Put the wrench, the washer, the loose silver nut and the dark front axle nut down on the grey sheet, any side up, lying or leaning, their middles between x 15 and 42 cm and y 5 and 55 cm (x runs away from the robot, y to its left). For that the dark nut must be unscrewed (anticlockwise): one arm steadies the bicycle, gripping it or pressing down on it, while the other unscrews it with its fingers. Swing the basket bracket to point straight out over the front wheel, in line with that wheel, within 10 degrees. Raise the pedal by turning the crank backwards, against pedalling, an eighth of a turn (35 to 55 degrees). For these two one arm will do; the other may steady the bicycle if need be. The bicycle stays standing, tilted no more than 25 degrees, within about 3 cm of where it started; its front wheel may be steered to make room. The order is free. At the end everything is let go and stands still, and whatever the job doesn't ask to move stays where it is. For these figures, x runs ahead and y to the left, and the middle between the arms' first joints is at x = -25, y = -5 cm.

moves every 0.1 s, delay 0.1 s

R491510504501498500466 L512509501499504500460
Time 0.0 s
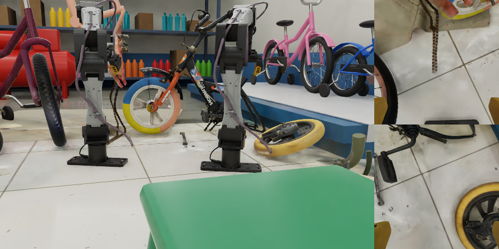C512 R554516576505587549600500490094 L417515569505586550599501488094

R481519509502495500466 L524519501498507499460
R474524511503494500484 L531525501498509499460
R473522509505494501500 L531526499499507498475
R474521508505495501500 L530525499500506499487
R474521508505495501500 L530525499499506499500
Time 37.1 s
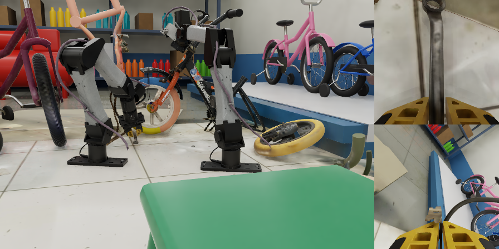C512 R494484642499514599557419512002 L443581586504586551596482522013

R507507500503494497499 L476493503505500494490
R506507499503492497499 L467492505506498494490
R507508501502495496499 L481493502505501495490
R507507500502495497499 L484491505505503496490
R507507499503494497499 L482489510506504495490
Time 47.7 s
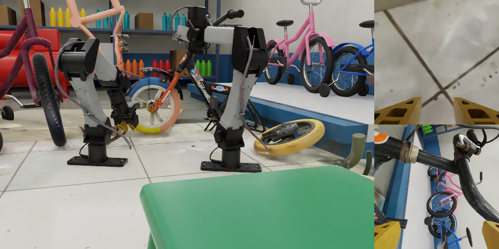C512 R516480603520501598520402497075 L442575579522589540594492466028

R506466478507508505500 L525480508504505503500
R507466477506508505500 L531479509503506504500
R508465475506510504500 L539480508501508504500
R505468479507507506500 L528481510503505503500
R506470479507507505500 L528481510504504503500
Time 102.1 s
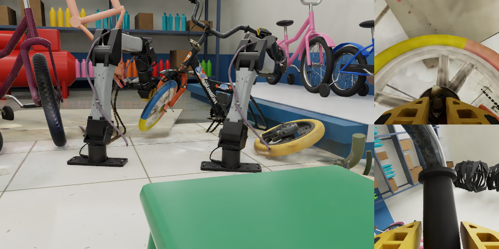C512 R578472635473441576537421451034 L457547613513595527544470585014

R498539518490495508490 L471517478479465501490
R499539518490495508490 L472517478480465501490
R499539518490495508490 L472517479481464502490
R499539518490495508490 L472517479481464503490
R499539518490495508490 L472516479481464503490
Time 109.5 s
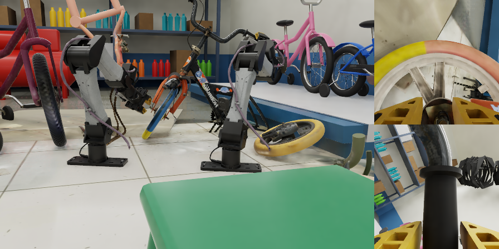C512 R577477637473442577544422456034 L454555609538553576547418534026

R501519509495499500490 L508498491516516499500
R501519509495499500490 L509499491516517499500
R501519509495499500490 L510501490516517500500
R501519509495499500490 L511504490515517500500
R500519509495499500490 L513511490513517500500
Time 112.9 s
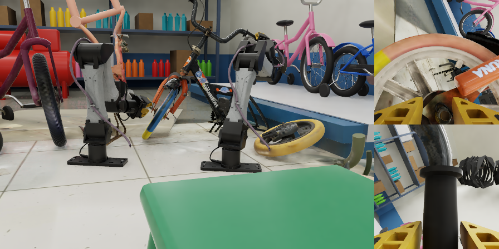C512 R577477637473442577544422456034 L457555608563515576546414478026

R501519509495499500490 L503502497
R500519509495499500490 L503502498
R500518509495499500490 L504502497
R500519509495499500490 L505502496
R500519509495499500490 L505502495
R500518509495499500490 L506502494
R500518509495499500490 L505502494
R500518509495499500490 L504502495
R500518509495499500490 L504502495
R500518509495499500490 L505502495
R500518509495499500490 L505502495
R500518509495499500490 L504502495
R500518509495499500490 L504502495
R500518508495499500490 L504502495
R500518508495499500490 L504502495
R500518509495499500490 L504502495
R500518508495499500490 L504502496
R500518508495499500490 L504501497
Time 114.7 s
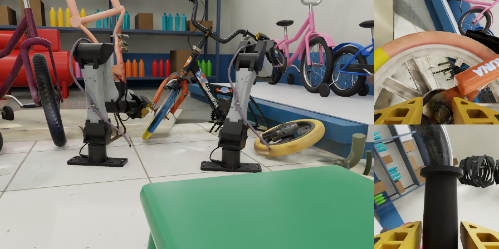C512 R577478638474442577545422457034 L458555607563515576546414478026

R499517508495499499490 L503501498
R499517508495499499490 L503501498
R499517508495499499490 L502501499
R499517508495499499490 L502501499
R499517508496499499490 L502501499
R499517508495499499490 L502501499
R499517508495499499490 L502501499
R499517508496499499490 L502501499
R499517508496499499490 L502501499
R499517508495499499490 L502501499
R499517508495499499490
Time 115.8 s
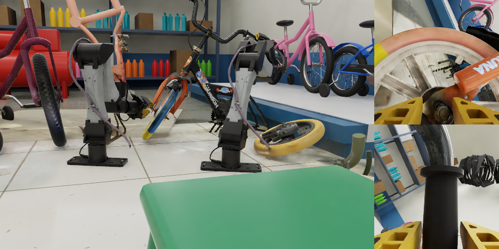C512 R577478638474442577545422457034 L459555606564515575546414478026

R499517508496499499490 L498498502
R499517508496499499490 L498498502
R499517508495499499490 L498498502
R499516508495499499490 L498498502
R499517508496499499490 L500498501501499500473
R499517508496499499490 L502498500501499500473
R499517508495499499490 L500502501499498501485
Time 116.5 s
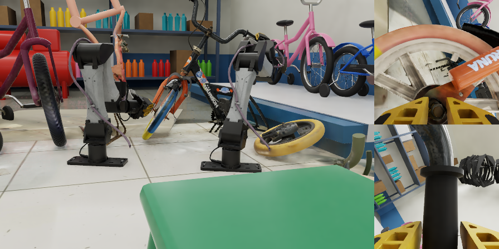C512 R577478638474442577545422457034 L460554606566514574545414476015

R499517508495499499490 L500502500499498501486
R499517508496499499490 L500502500493495501486
R499517508496499499490 L499503501487492501490
R499517508495499499490 L498501502484490501490
R499516508496499499490 L498502503483488501490
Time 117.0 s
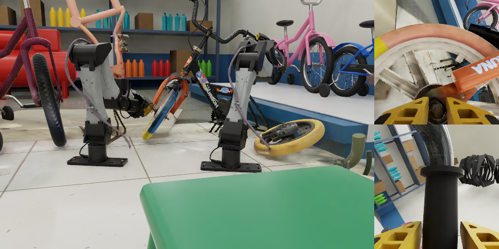C512 R577478638474442577546422457034 L460555605562522575548413486015

R499516508496499498490 L497502503483487501490
R499516508496499498490 L497502504482487501490
R499516507496499498490 L496502504482487501490
R499516507496500498490 L496502504482486501490
R499516507496500498490 L496502504483486501490
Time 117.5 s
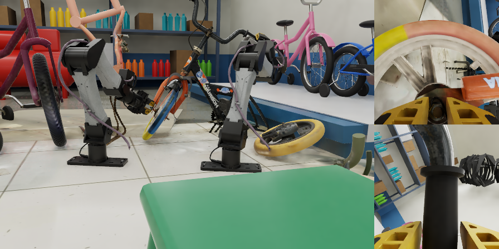C512 R577478638474442577546422457034 L460555605551543574550415515015

R499516507496500498490 L496502504483486501490
R499516507496500498490 L496502504482486501490
R499516507496500498490 L496502504482485501490
R499516507496500498490 L496502505482485501490
R499516507496500498490 L496502505482485501490
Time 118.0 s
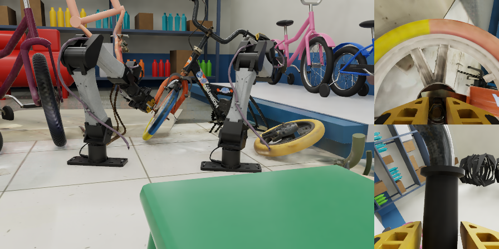C512 R577478638474442577546422457034 L459555604540563567548424543015

R499515507496500498490 L496502506483486501490
R499516507496500498490 L496502506483486502490
R499515507496500498490 L496502506483485502490
R499516507496500498490 L496502506483485503490
R499515507496500498490 L497502507489488502490
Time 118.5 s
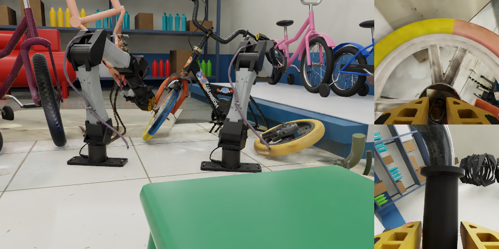C512 R577478638474442577546422458034 L459555603530579553541439568015

R499516507496500498490 L497501507495492502490
R499516507496500498490 L494500507499495502490
R499515507496500498490 L492498507500496502490
R499515507496500498490 L489497507500497502490
R499515507496500498490 L488496507500497502490
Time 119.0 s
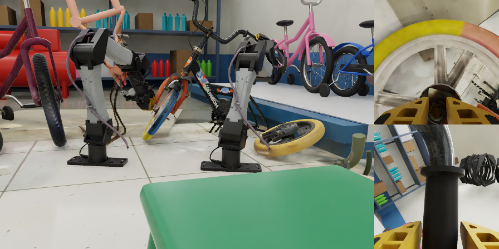C512 R577478638474442577546422458034 L459555603527583549537444574015

R499516507496500498490 L489495507500497502490
R499515507496500498490 L487495507501497502490
R499515507496500498490 L485494508501497503490
R499516507496500498490 L487494507501498503490
R499516507496500498490 L492491509503499501490
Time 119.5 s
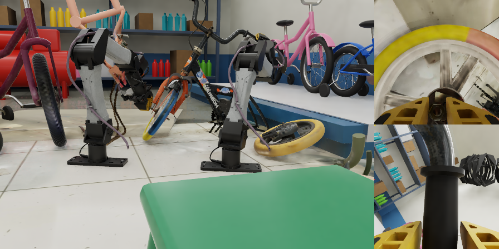C512 R577478638474442577546422458034 L456556603526585546537447577015

R499516507496500498490 L495490510504499501490
R499515507496500498490 L496490510504499500490
R499516507496500498490 L497490510503499500490
R499515507496500498490 L497490510503498500490
R499515507496500498490 L496490510504498500490
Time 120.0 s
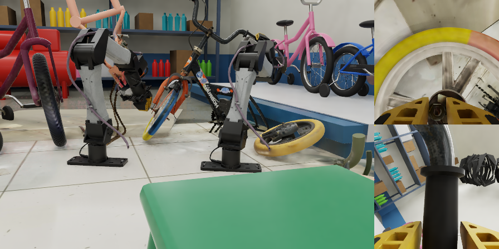C512 R577478638474442577546422458034 L455556602525585546537448576015

R499515507496500498490 L497490510504498500490
R499516507496500498490 L497490510504498500490
R499515507496500498490 L497490510504498500490
R499516507496500498490 L497490510503498500490
R499515507496500498490 L497490510504498500490
R499516507496500498490 L497490510504498500490
R499515507496500498490 L497490510504498500490
R499516507496500498490 L497490510504498500490
R499515507496500498490 L497490510504498500490
R499515507496500498490 L497490510504498500490
R499515507496500498490 L497490510504498500490
R499515507496500498490 L497490510503498500490
R499515507496500498490 L497491508503499500490
R499515507496500498490 L498495505
R499515507496500498490 L499499503
R499516507496500498490 L499499503
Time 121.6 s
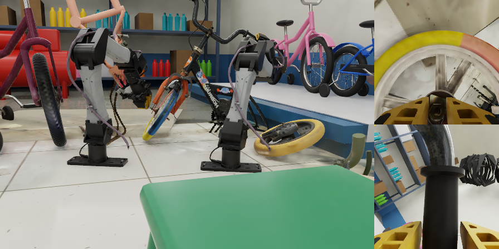C512 R577478638474442577546422458034 L455554604525584548536446576015

R499515507496500498490 L499499503
R499515507496500498490 L499499503
R499515507496500498490 L499499503
R500512499493505497490 L494503497503497499490
R501509492491510496490 L489507491506495497490
R502506484489514495490 L483514481506494496490
R503503480490516493490 L480517474505493495490
R502499479490516492490 L473515475505494498490
R501496479491516491490 L466516474504495502490
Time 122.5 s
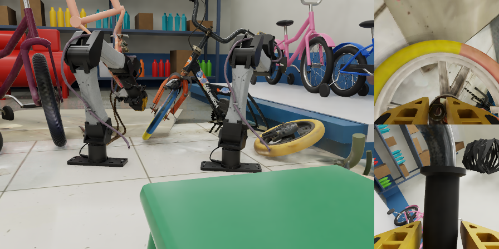C512 R578478633486452587542418461035 L450555601526577559530436571015

R500493478492516490490 L462515475504497505490
R499494483496512490490 L476512482503500504490
R498493483496512489490 L475510488502501505490
R497492481495514489490 L470511491500502507490
R496491477493517488490 L461513491499501508490
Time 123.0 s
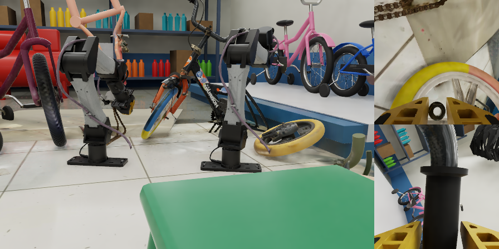C512 R579477628498463593536413466035 L436557596517574566528433568015

R496492482496514488490 L476512490499504506490
R495491483497513488490 L478513492498505506490
R495491483496514488490 L474512495496505506490
R495489478495516487490 L466513497495503507490
R496490483496514488490 L479511498496504505490
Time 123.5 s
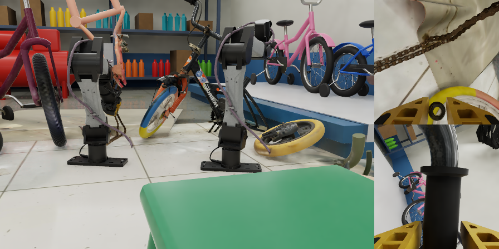C512 R578475621510471595530410470035 L420560596507575565532436570015

R495490483496513488490 L481505507497506506490
R494489482495514487490 L476503513496506507490
R493487479494516487490 L468505517495505509490
R494488484496513487490 L479505511496505506490
R493488485495513487490 L481506514495506507490
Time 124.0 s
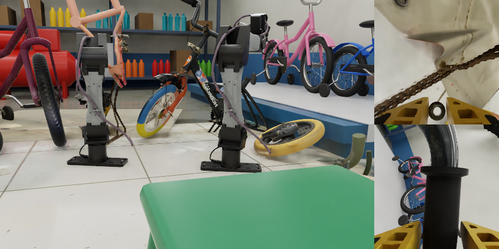C512 R577473615522478595524407473035 L407563599500580560538445574015

R491487484494514487490 L478508519494505508490
R489484479493516487490 L472512525493505510490
R491486484494512487490 L480510516494503508490
R490486485494512487490 L478510517494502509490
R487485485493512487490 L474509521494502510490
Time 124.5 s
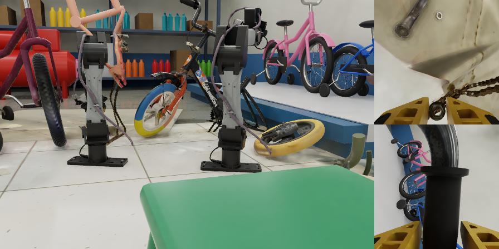C512 R575470610533483593519405476035 L399567607496585553546454576015

R485483482492514487490 L468514525493501512490
R488485485493511487490 L477512516494501509490
R487485486493511487490 L476511516494501510490
R485484485492511487490 L472509521494500511490
R483482483490513487490 L467513525493500513490
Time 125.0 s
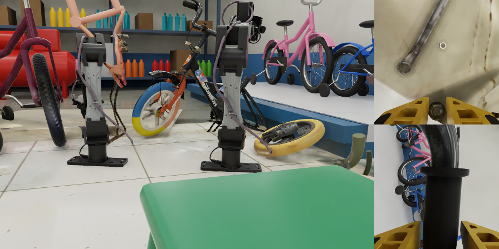C512 R572468606545488588514403480035 L389571617487587548552465578015

R485484486492509488490 L476512515493499510490
R485484486492510488490 L476511514493499510490
R483484486491510488490 L472509519493499510490
R480481484490511488490 L467511525492500512490
R484483487492508488490 L475512515492500509490
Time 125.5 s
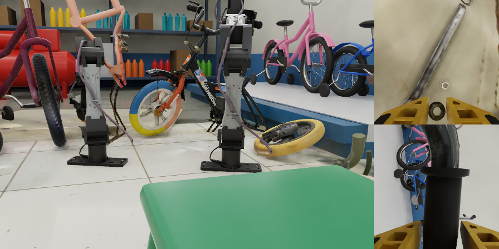C512 R568464601558494581510401486035 L378574627476588542556478580015

R483481488492508488490 L474511513492500509490
R481480488491508489490 L469509515491499510490
R479479487490509489490 L464510519491499511490
R483482489491506489490 L473511511492499508490
R482481489491507490490 L477514506493499507490
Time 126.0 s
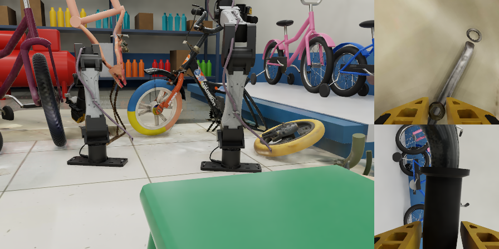C512 R563460598568498573506400492035 L367577635466588534558491581015

R480481489490507490490 L479515505494499506490
R480481489490507490490 L480516505494499505490
R482483489491506491490 L483517502494499504490
R486486492492502492490 L489517500495500503490
R489489494493499492490 L493516499496500502490
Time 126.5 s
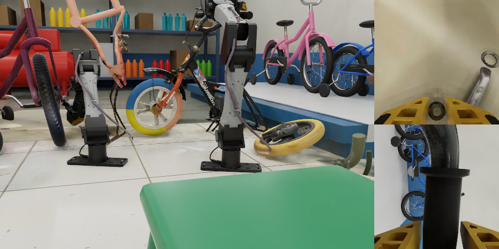C512 R558457596577500564502400498035 L360581639460587529558499582015

R491492497493498493490 L495515499
R492494498493497493490 L496515500
R492493498494497493490 L496515500
R492494498494496493490 L496516499
R492494498493496493490 L497515498
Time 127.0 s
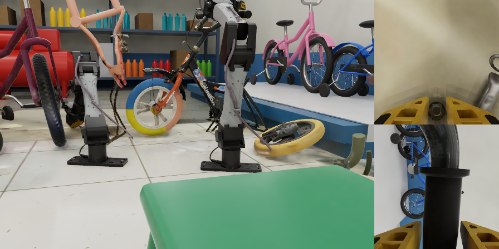C512 R558456595578501563502400499035 L358585639459587529558500581015

R492494498493496493490 L497513497
R492494498494497493490 L498510497
R492494498494497493490 L499510497
R492494498493496493490 L499510497
R492495499493496493490 L499510497498499500517
R492494499494496493490 L499509497498499500517
R492494499494496493490 L499510496498499500513
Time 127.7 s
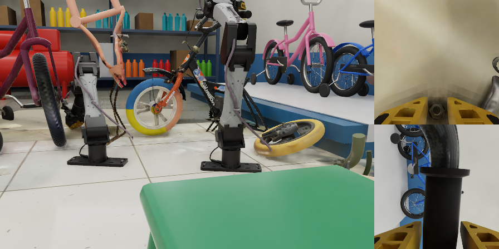C512 R558456595578501563502400499035 L358586640459586529558500581023

R492494499493496493490 L499510496
R492495498493497493490 L500510496
R492494498494497493490 L500511495497499500500
R492494498494496493490 L500511495497499500500
R492494499493496493490 L500510495
R492494499493496493490 L500511495497499500500
R492494499494496493490 L500511495
R492494498494496493490 L500511495
R492494498493496493490 L500511495
R492494498493496493490 L500511495
R493494498494497493490 L500510495
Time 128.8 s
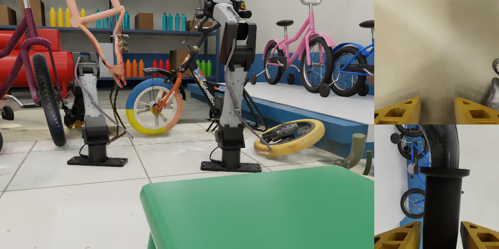C512 R558456595578501563502400499035 L357586640458586529558501582030

R493494498494497493490 L501508496
R492494499493496493490 L501506497
R492495499493496493490 L501505497
R492494499494496493490 L501505497
R492494498494496493490 L502505497
R493494498493497493490 L501505497
R492495498493497493490 L501505497
R492494498494496493490 L501505497
R492494499494496493490 L501505497
R492494499493496493490 L502505497
R492495499493496493490 L502505497
R492494498494496493490 L502505498
R493494498494497493490 L502505497
R493494498493497493490 L502505497
R492495499493496493490 L502504498
R492494499494496493490 L502504498
R492494499494496493490 L502504498
R500499497494500494490 L504493496
R508505496494504496490 L506482495
R507505496494504496540 L508470494
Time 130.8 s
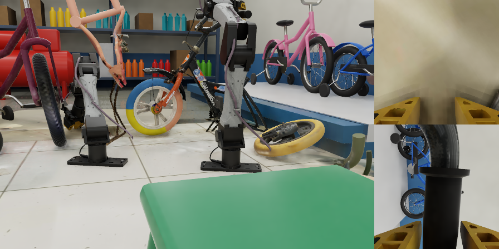C512 R558456595578501563502400499035 L357587639458587527557503582030

R504504498494502496540 L510458498
R504502498495502496540 L519453496506507501500
R501487490503500499516 L526447495510513503500
R500483487505499499509 L525451496509512503500
R500481486506498500500 L531459492508516502500
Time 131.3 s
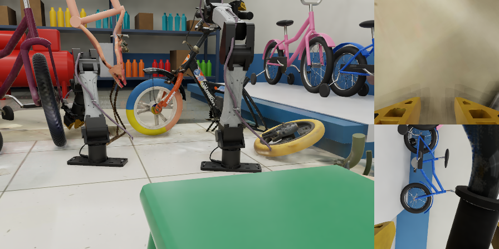C512 R559463598580505560498401511086 L361582631459588524559506580030

R500480486507498500500 L536470487507520501500
R500480486507498500500 L536477482505520500500
R488480477507498500500 L537474483507522501500
R479480470507498500500 L537473485508522502500
R475480464507499500500 L537474484507521502500
